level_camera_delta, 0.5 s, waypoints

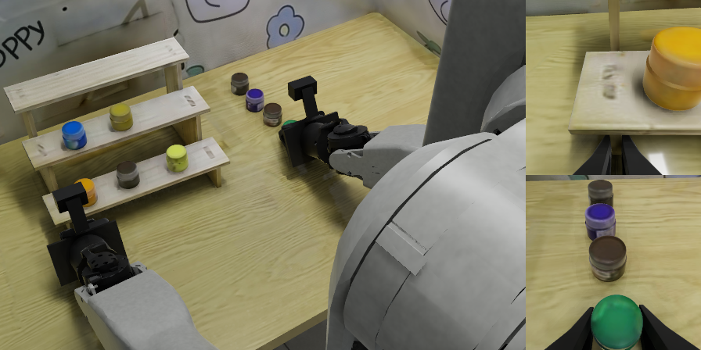R 51 892 1004, -40 50 77, 88 -1 47, 35. L -289 887 765, -44 42 79, 88 0 48, 8. Base. Camera 909, 0 71 71, 100 0 0

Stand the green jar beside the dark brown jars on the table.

R499501499500500500523 L500500500500500500529 B500500500
